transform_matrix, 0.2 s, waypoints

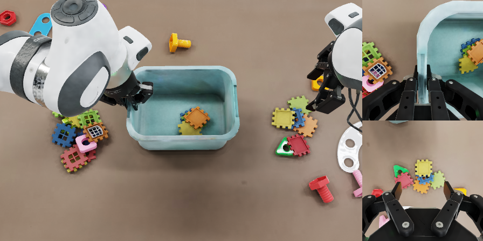R 519 -272 154, -3 22 -98, 99 -14 -6, 78. L 489 130 101, 1 -12 -99, 7 -99 12, 14. Camera 150 0 856, 38 2 -93, 6 -100 1
right matrix: 0.146 0.989 -0.028 0.519 0.967 -0.136 0.216 -0.272 0.210 -0.058 -0.976 0.154; gripper: 0.078
left matrix: 0.998 0.069 0.013 0.489 0.070 -0.990 -0.120 0.130 0.005 0.121 -0.993 0.101; gripper: 0.014

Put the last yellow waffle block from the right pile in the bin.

right matrix: 0.142 0.990 -0.011 0.516 0.986 -0.141 0.088 -0.257 0.086 -0.023 -0.996 0.103; gripper: 0.077
left gripper: 0.000
